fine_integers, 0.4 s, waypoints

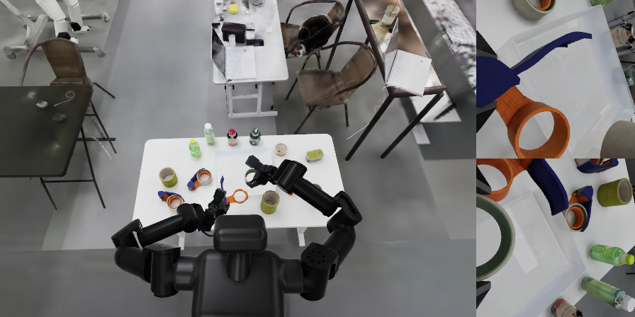R 499 -44 230, 33 52 -79, 89 -44 8, 86. L 388 101 135, 65 -22 -73, -39 -92 -6, 43. Camera -100 -17 1474, 49 3 -87, 3 -100 -2
49893,-4393,23026,-23041,-14721,-8601,8645,38771,10093,13482,27772,-5949,11135,4303

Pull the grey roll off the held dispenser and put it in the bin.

54269,-8085,21717,-23975,-13999,-7916,4547,38759,10091,13474,27774,-5953,11129,0
